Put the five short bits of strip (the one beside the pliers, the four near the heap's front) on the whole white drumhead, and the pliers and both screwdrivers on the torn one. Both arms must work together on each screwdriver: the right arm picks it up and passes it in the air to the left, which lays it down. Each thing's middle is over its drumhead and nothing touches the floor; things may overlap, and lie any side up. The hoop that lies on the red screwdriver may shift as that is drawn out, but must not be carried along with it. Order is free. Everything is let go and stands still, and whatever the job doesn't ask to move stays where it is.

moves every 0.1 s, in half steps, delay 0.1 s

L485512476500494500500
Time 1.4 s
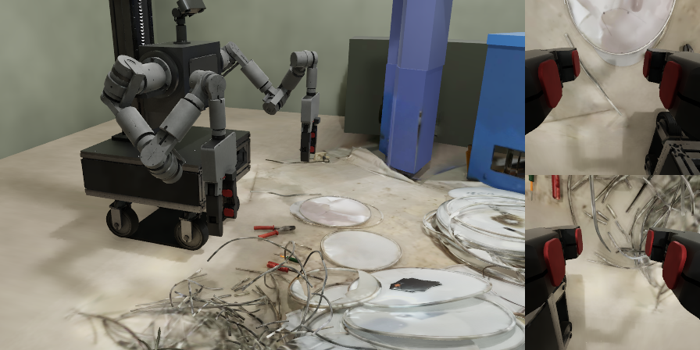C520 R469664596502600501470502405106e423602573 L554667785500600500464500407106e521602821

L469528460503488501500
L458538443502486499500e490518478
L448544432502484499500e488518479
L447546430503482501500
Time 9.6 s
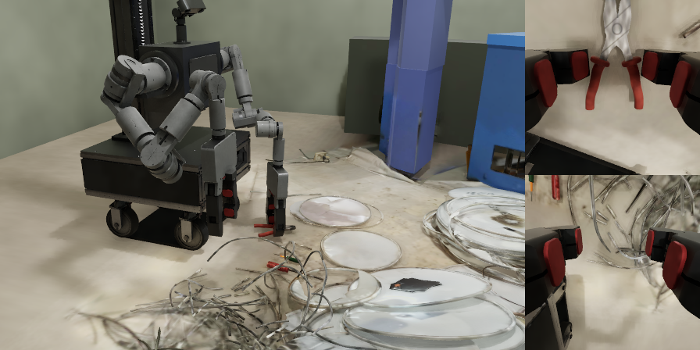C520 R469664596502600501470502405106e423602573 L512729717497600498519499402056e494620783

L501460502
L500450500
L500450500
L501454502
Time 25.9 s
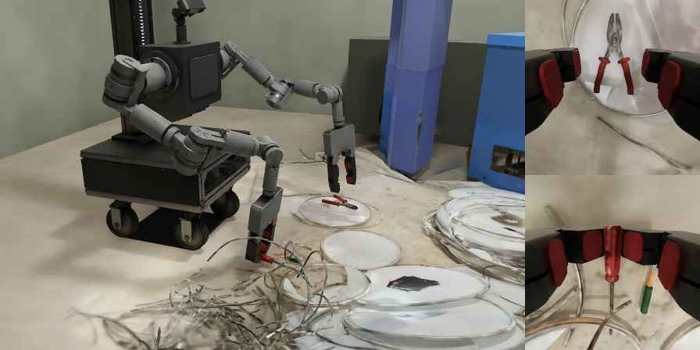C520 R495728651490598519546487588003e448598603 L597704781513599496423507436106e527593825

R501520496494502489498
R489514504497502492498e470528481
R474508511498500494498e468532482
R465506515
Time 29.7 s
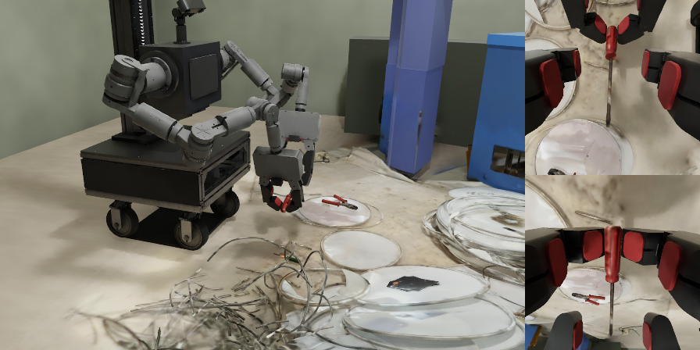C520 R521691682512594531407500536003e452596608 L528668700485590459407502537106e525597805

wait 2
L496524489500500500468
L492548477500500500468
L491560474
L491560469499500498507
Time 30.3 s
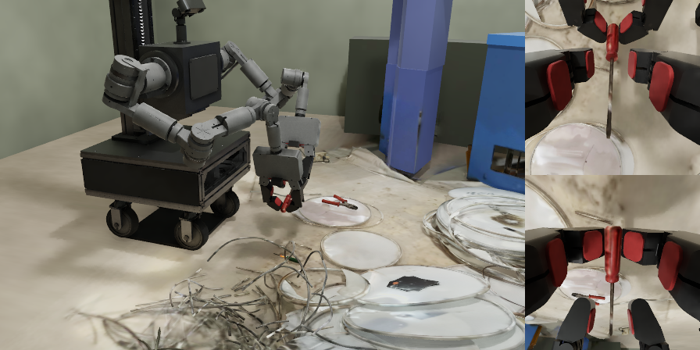C520 R521691682512594531407500536003e452596608 L527677697485590459407502537060e522600803

L492556473500500500512e469538473
L491550476e466536472
L493528486500500500460
L499506496500500500460
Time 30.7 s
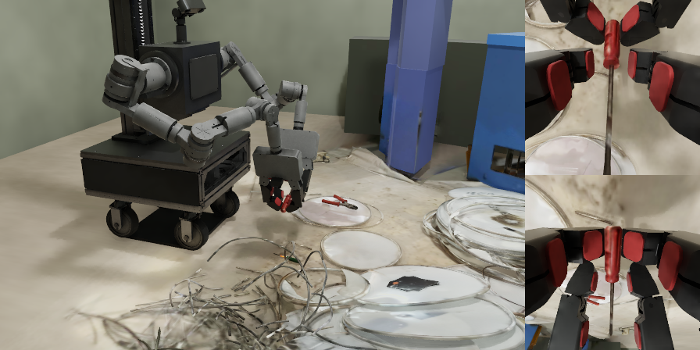C520 R521691682512594531406500535003e452596608 L525687693485590459407501537033e518605799

L500500500500500500481
L500500500500500500481
hold
hold
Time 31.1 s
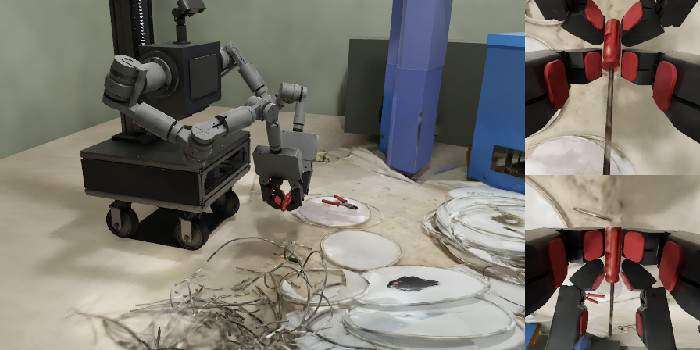C520 R521690683512594532407500536003e452596609 L525688693485590460407501537013e517606799

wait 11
R499500498500500500540
R499500498500500500540
R500500500500498500540
R501500502500498500540
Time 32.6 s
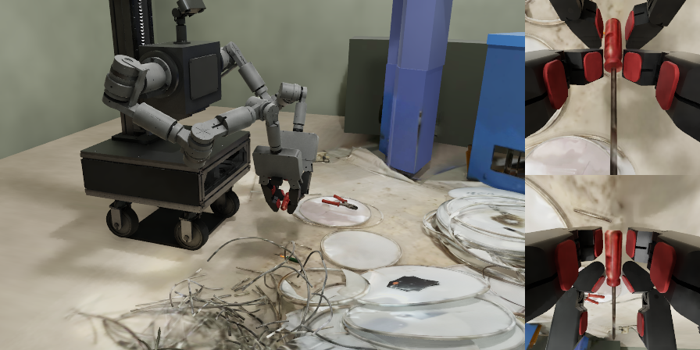C520 R521691682512594532407500535071e452596609 L525688693485590460407501537003e517606799

R500500500500500500520
hold
hold
R498500501500500500508
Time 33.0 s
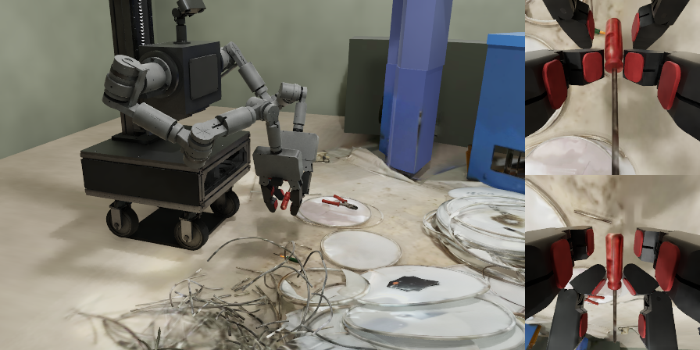C520 R521691682512594532407500536082e452596609 L525688693485590460407501537003e517606799

R500500500500500500505
hold
hold
R500500500500500500510
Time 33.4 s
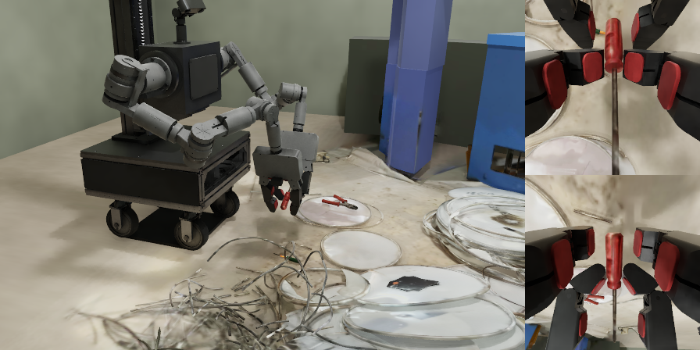C520 R521691682512594532407500536085e452596609 L525688693485590460407501537003e517606799

hold
hold
R500500500500500500505
R498500501500500500508
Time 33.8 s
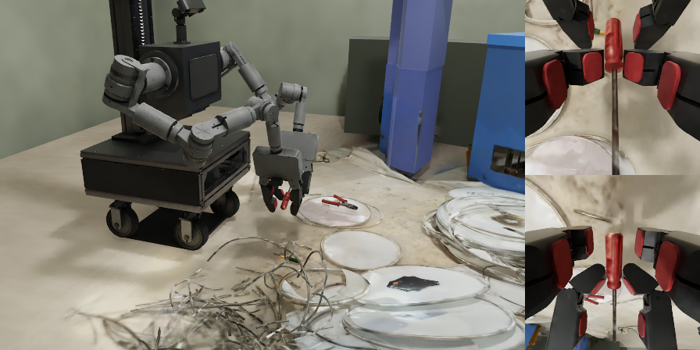C520 R521691682512594532407500536083e452596609 L525688693485590460407501537003e517606799

hold
hold
R500500500500500500506
R500500500500500500507
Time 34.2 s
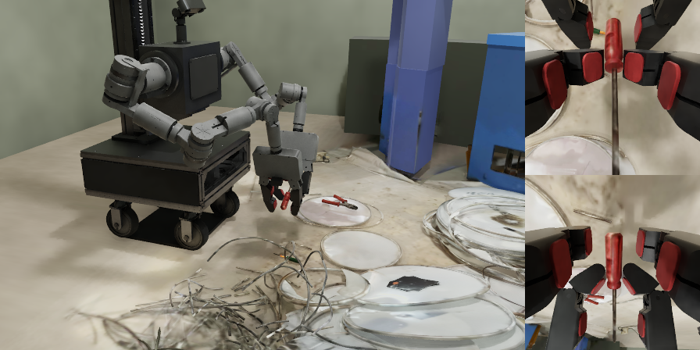C520 R521691683512594532407500536085e452596609 L525688693485590460407501537003e517606799

hold
hold
R500500500500500500510
hold
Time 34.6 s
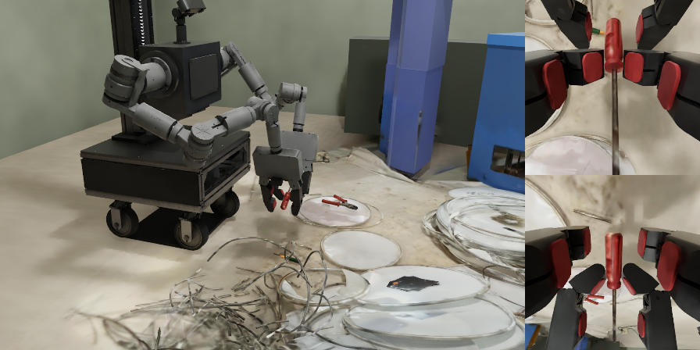C520 R521691683512594532407500536084e452596609 L525688693485590460407501537003e517606799

hold
hold
R500500500500500500508
hold
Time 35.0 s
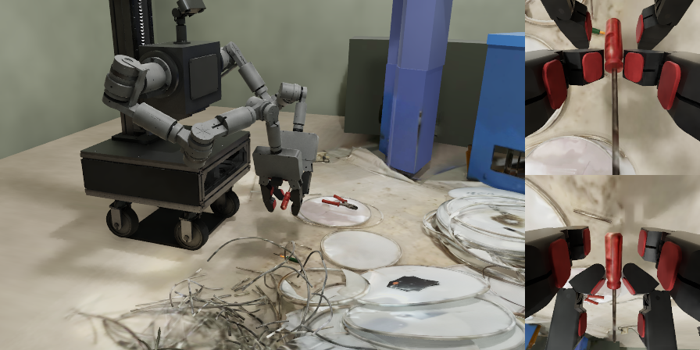C520 R521691683512594532407500536082e452596609 L525688693485590460407501537003e517606799

hold
R500500500500500500507
R500500500500500500506
hold
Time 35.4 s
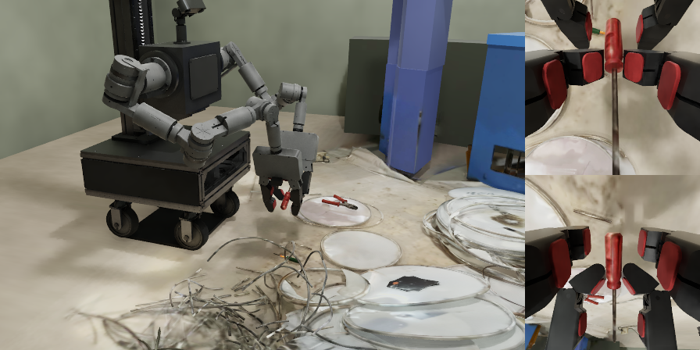C520 R521691683512594532407500536076e452596609 L525688693485590460407501537003e517606799

hold
R500500500500500500510
hold
hold
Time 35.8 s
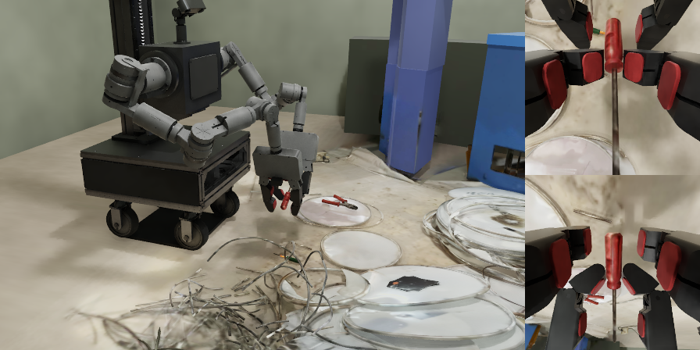C520 R521691683512594532407500536074e452596609 L525688693485590460407501537003e517606799

hold
R500500500500500500508
hold
hold
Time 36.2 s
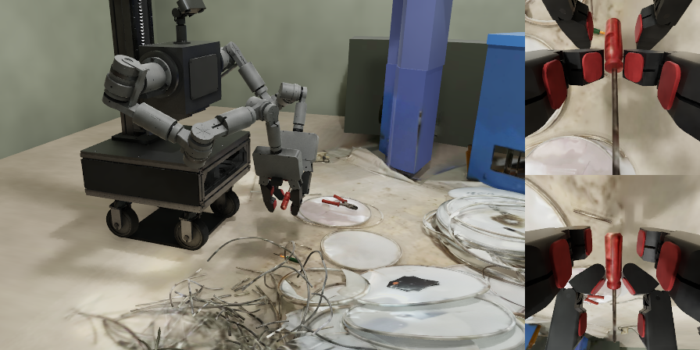C520 R521691683512594532407500536070e452596609 L525688693485590460407501537003e517606799

R500500500500500500507
R500500500500500500507
hold
hold
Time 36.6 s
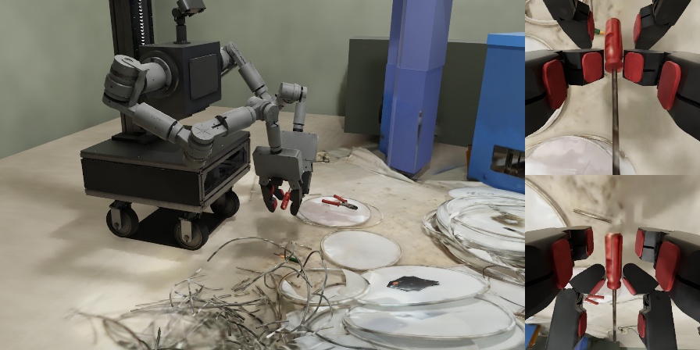C520 R521691683512594532407500536078e452596609 L525688693485590460407501537003e517606799

R500500500500500500510
hold
R506488475499494498500 L525506523496488499498
R514478450496490495500 L548512546493476498498
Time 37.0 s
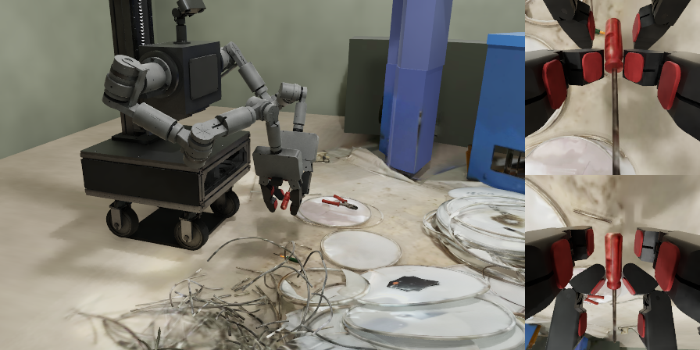C520 R521690681512594532406500533074e452596608 L526686692486589456406503535003e516608804

R522488460488476485509 L568520565490468497498
R525502480483460476500e494512508 L574526577490466497498
R526506491482456474500e492522513 L574524577489464498498
R524508491483456476507 L577524579489462498498
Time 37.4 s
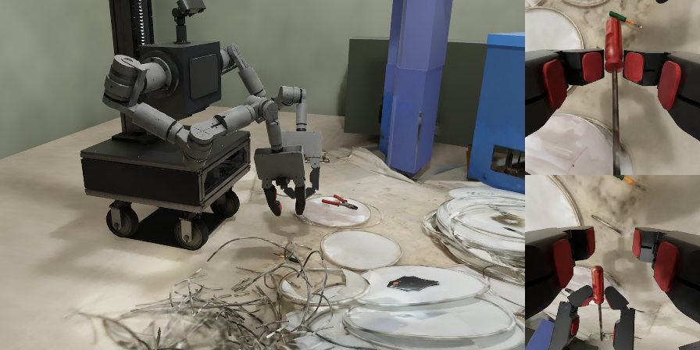C520 R527689674519595525402517508084e451595606 L543691708500586448401506509003e510615822

R526506491482456474505 L578526581490464497498
R526506491482456474500 L576524577489464498498
R526508489482456474500e484524497 L574524577489464498498
R526506489482456474508e480530497 L574526577489464498498
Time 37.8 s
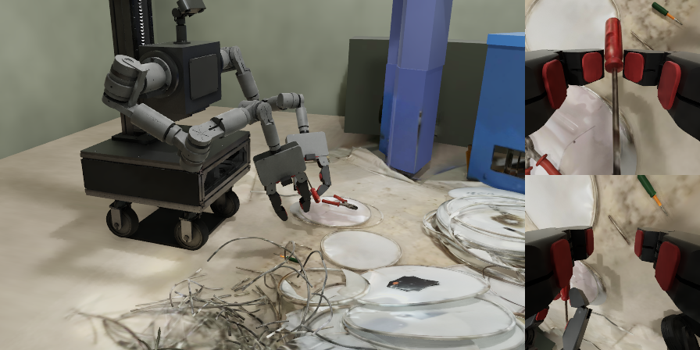C520 R533690672529593521410534472086e449598605 L560695725517581443402507481003e499621839

R524508489480458475500 L574526577489462498498
R526508491482458474500 L574524577489462498498
R528506490482456474507 L574524577489464498498
R524506489482456474506 L574524576489464500498
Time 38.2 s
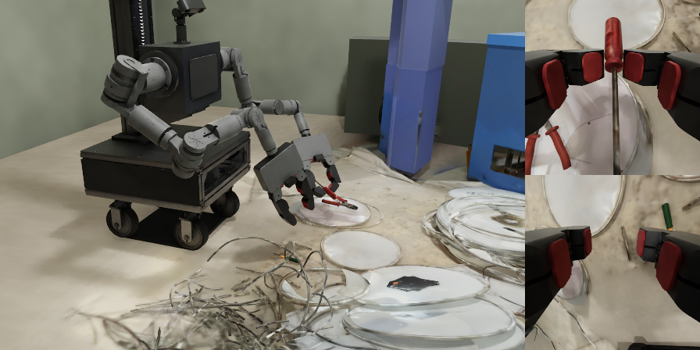C520 R538691671540590519433543440086e445602601 L577700741535575443411506454003e486625846

R526506489482456474500e473520478 L567530569491468499498
R526508489480456475500e472520480 L561534559490470497498
R524512491480458475510 L539542537493480498498
R524512491480460473500 L518550519497492499498
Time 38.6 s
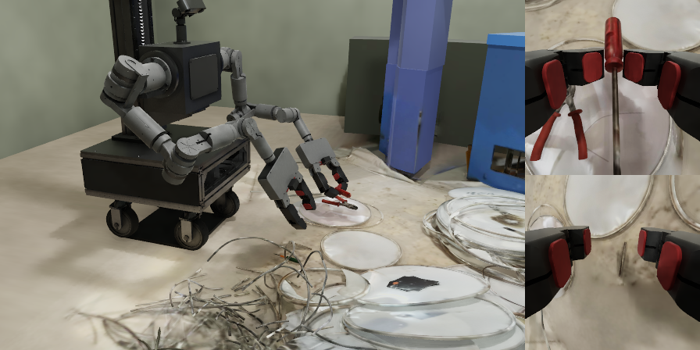C520 R544692669550584522466543416083e439605596 L590707755547571448423504436003e478628846

R523518492475462473484 L509550507
R524522496475464473489 L503552501
R523524498475468471514 L500550500
R523526498473470471500 L499546498
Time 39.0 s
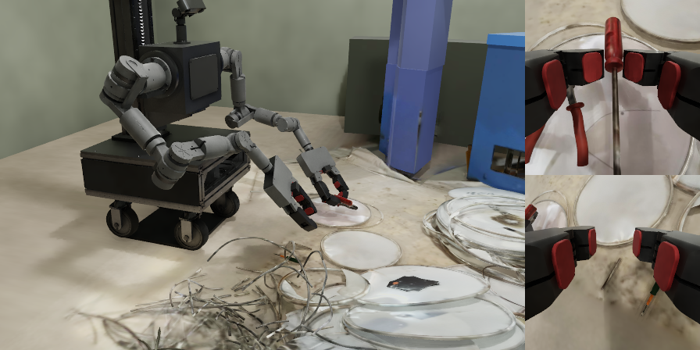C520 R549696668561576522498530404062e434608593 L591719756548571449424504435003e477629844

R521528499471470472500 L499526498500498500540
R521524499472468470509 L502506499498498501540
R519522500476472475505 L502500499498500501536
R515522499479476478500 L500498500500500500532
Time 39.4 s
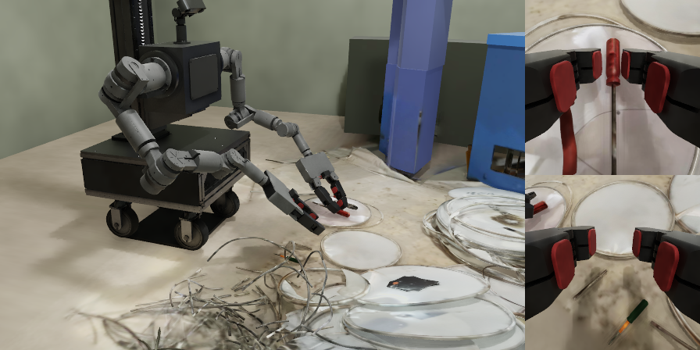C520 R553702667571567522523507403057e429613593 L590722754548570447425502434062e476630843

R509512501489488487500e479520507
R501502502497498497511 L498502501500500500508
L500472500500500500512
L499446503
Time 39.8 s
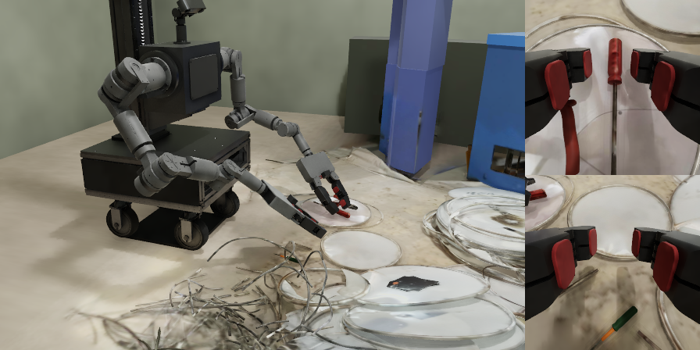C520 R554705667573565522528501404052e426616594 L590720754547571448424502435067e476629844

R500500500500500500509 L490428512500500500540
R500500500500500500510 L481420524500500500540
L478438523502500499514
L481456519503500501530
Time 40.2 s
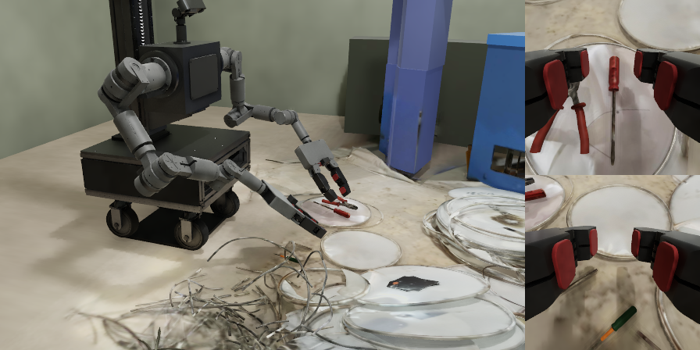C520 R554705667573565522528501404057e426616594 L587703758548571448424504435106e474628849

R500500500500498500508 L490478512
R500500500500500500508 L497496503
hold
hold
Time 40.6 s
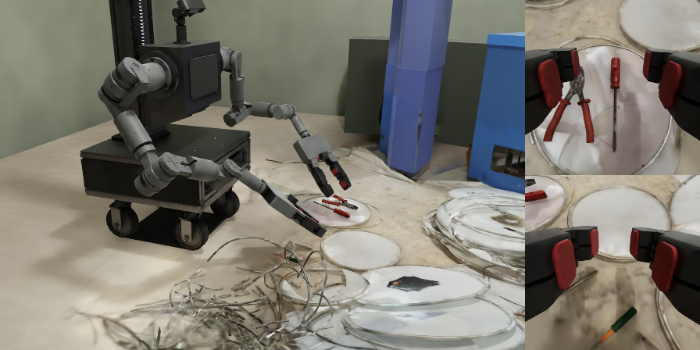C520 R554704667573564522529500404051e426616594 L587701760548571448424504435106e474627851

R500500500500498500510
hold
hold
hold
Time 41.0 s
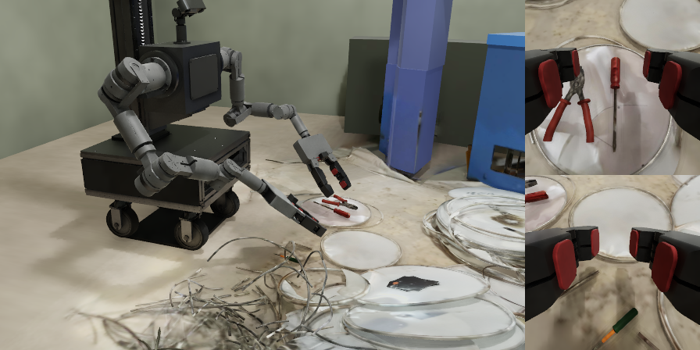C520 R554704668573564523529501404052e426616594 L587701760548571448424504435106e474627851

R500500500500500500512
hold
hold
hold
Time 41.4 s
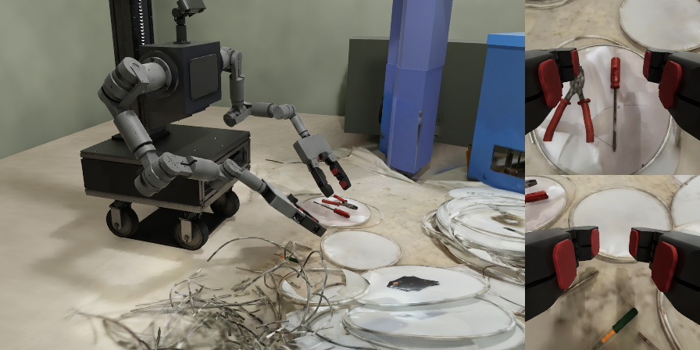C520 R554704668573564523529501404051e426616594 L587701760548571448424504435106e474627851

R500500500500500500512
hold
hold
R500500500500500500506
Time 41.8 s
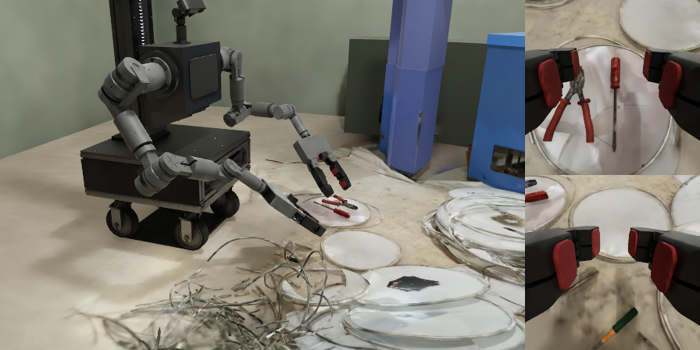C520 R554704668573564523529501404062e426616594 L587701760548571448424504435106e474627851

R500500500500500500510
hold
hold
R500502500500500500508
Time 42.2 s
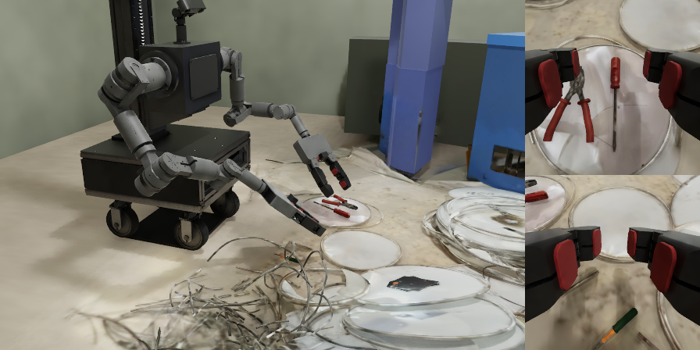C520 R554704668573564523529501404065e426616594 L587701760548571448424504435106e474627851

R500500500500500500507
hold
hold
R500502500500500500507
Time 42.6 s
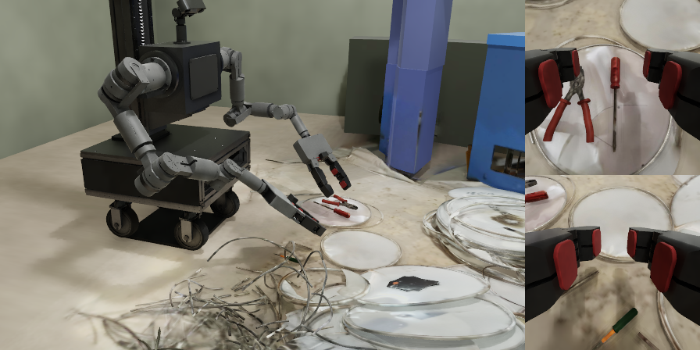C520 R554704668573564523529501404063e426616594 L587701760548571448424504435106e474627851

R500500500500500500507
hold
hold
R500502500500500500507
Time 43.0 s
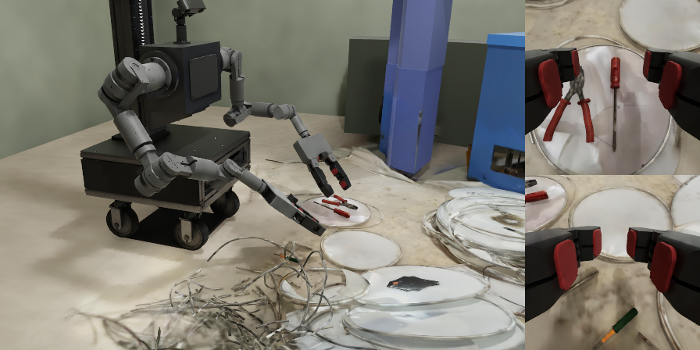C520 R554704668573564523529501404066e426616594 L587701760548571448424504435106e474627851

hold
hold
hold
R500500500500500500511
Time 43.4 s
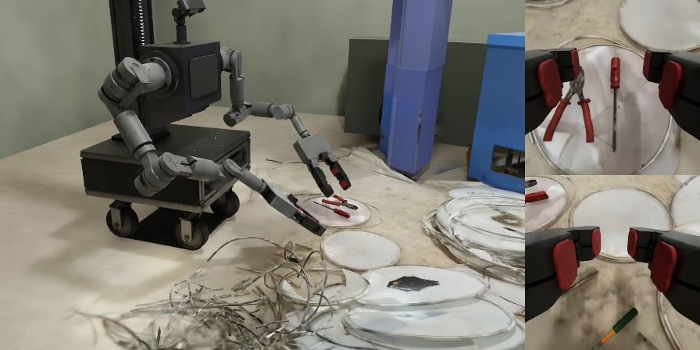C520 R554704668573564523529501404069e426616594 L587701760548571448424504435106e474627851

hold
hold
R500500500500500500507
R500500500500500500509
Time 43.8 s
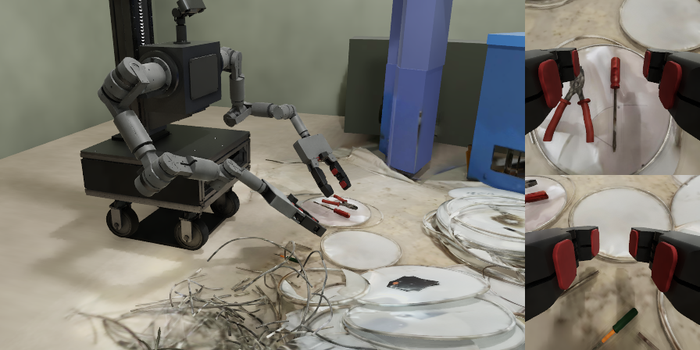C520 R554704668573564523529501404069e426616594 L587701760548571448424504435106e474627851

hold
hold
R500500500500500500509
R500500500500500500508
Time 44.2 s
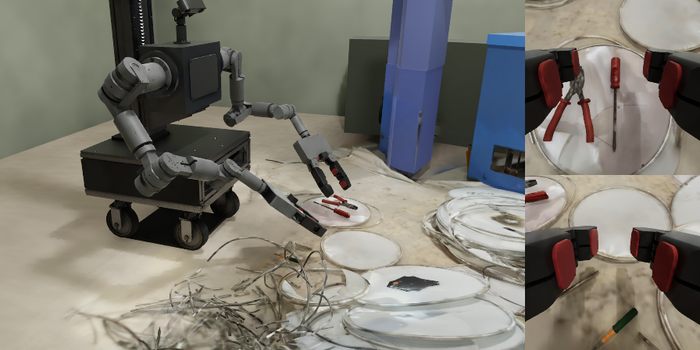C520 R554704668573564523529501404065e426616594 L587701760548571448424504435106e474627851

hold
hold
R500500500500500500507
R500500500500500500506
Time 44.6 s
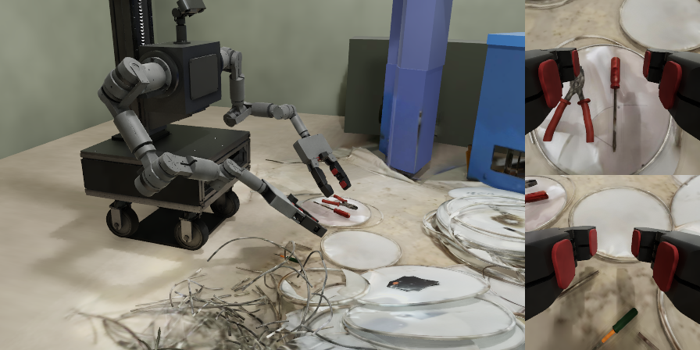C520 R554704668573564523529501404063e426616594 L587701760548571448424504435106e474627851

hold
hold
R500500500500500500512
hold
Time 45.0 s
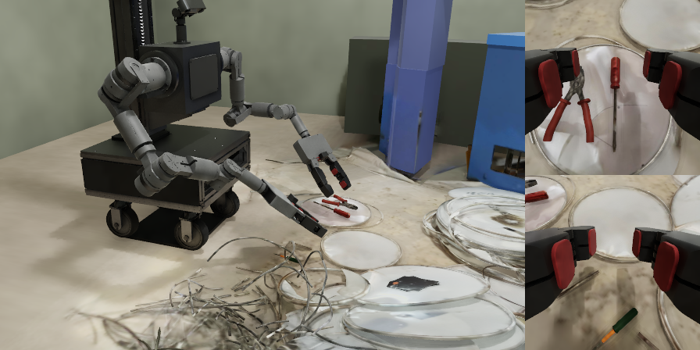C520 R554704668573564523529501404067e426616594 L587701760548571448424504435106e474627851

hold
R500500500500500500508
R500498500500500500509
hold
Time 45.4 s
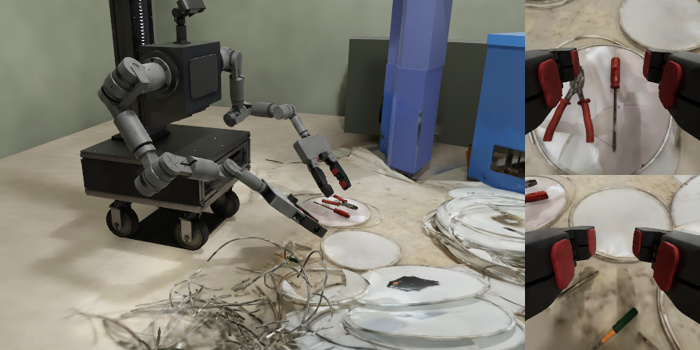C520 R554704668573564523529501404057e426616594 L587701760548571448424504435106e474627851

hold
R500500500500500500509
R500500500500500500507
hold
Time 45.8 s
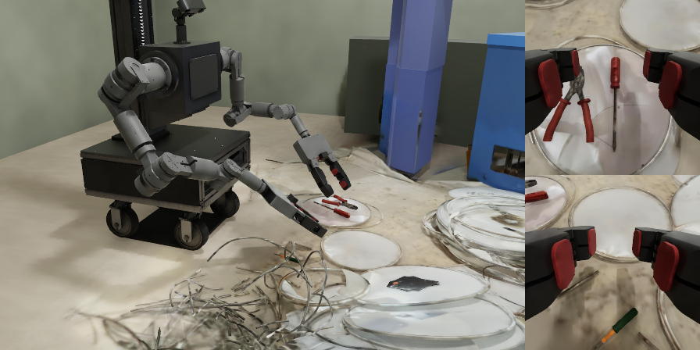C520 R554704668573564523529501404059e426616594 L587701760548571448424504435106e474627851

hold
R502500499500500500509
hold
hold
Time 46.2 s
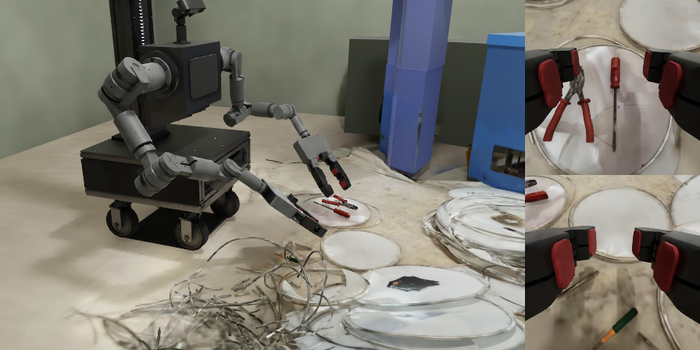C520 R554704668573564523529501404056e426616594 L587701760548571448424504435106e474627851

R500500500500500500505
R500500500500500500512
hold
hold
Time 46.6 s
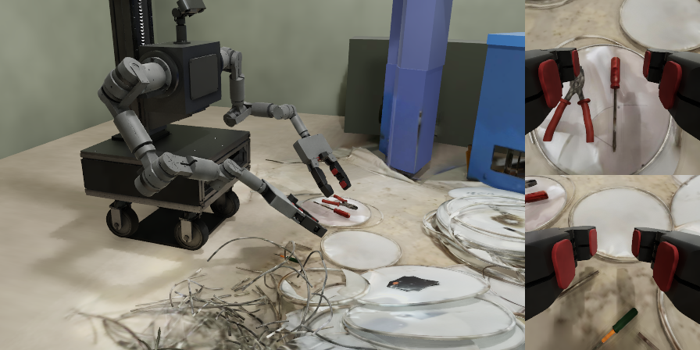C520 R554704668573564523529501404052e426616594 L587701760548571448424504435106e474627851

R500500500500500500508
R500500500500500500508
hold
hold
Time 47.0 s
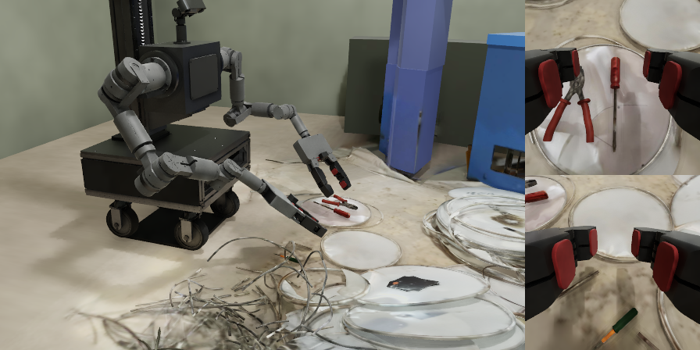C520 R554704668573564523529501404055e426616594 L587701760548571448424504435106e474627851

R500500500500500500508
R500500500500500500510
hold
hold
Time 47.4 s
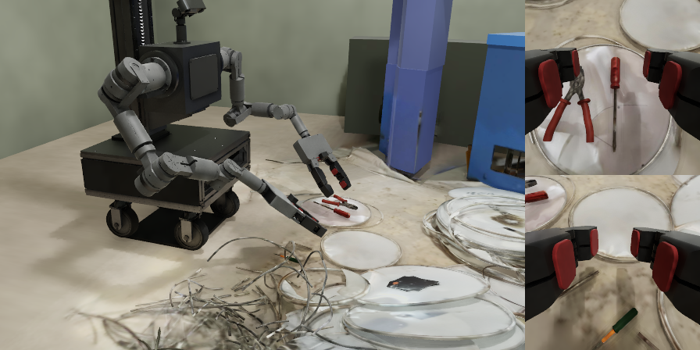C520 R554704668573564523529501404057e426616594 L587701760548571448424504435106e474627851

R500500500500500500507
R500500500500500500507
hold
hold
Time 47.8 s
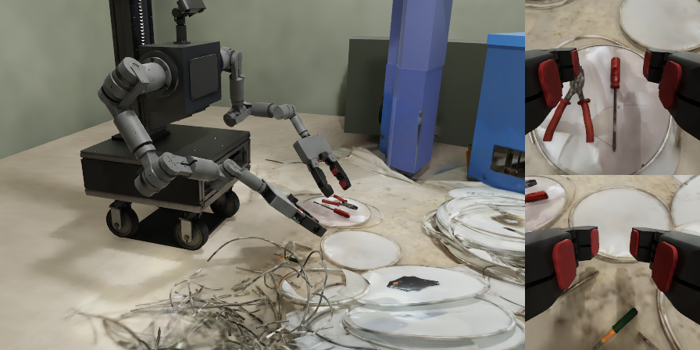C520 R554704668573564523529501404058e426616594 L587701760548571448424504435106e474627851

R500500500500500500508
R500500500500500500505
hold
hold
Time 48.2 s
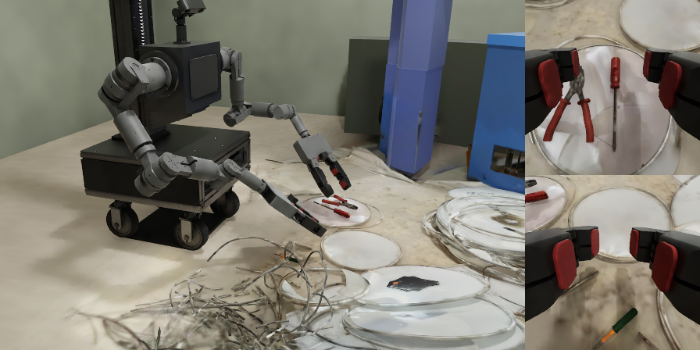C520 R554704668573564523529501404051e426616594 L587701760548571448424504435106e474627851

R500500500500500500512
hold
hold
R500500500500500500506
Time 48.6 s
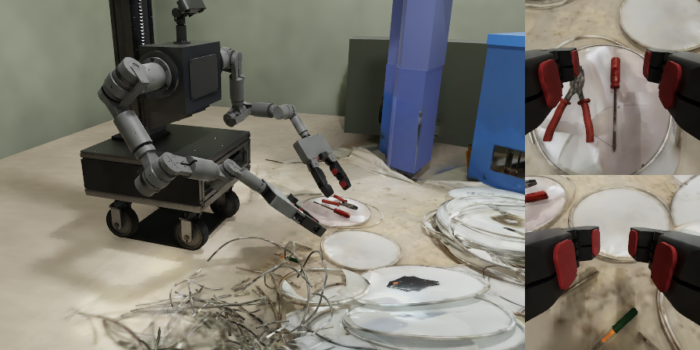C520 R554704668573564523529501404055e426616594 L587701760548571448424504435106e474627851

R500500500500500500509
hold
hold
R500500500500500500507
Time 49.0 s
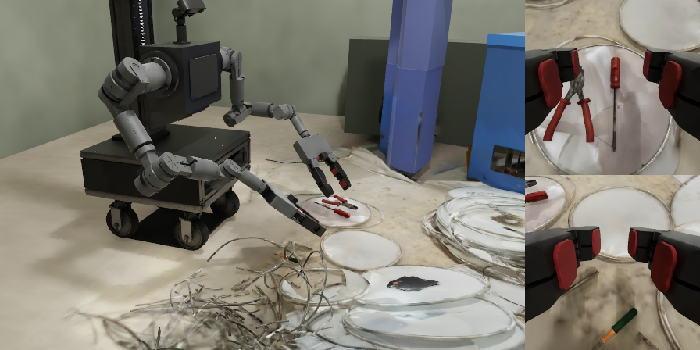C520 R554704668573564523529501404063e426616594 L587701760548571448424504435106e474627851

R500500500500500500510
hold
hold
R498500501500500500509
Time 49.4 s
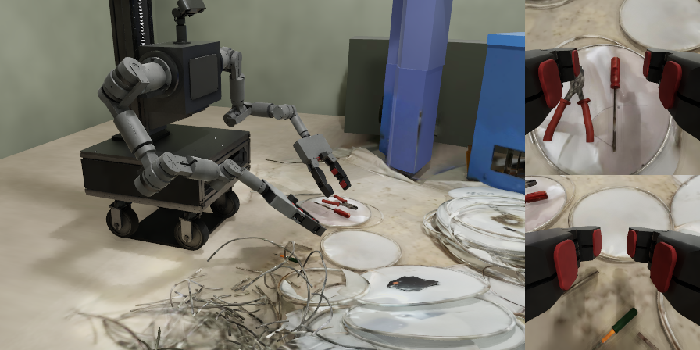C520 R554704668573564523529501404064e426616594 L587701760548571448424504435106e474627851

R500500500500500500507
hold
hold
R499500503500500500511
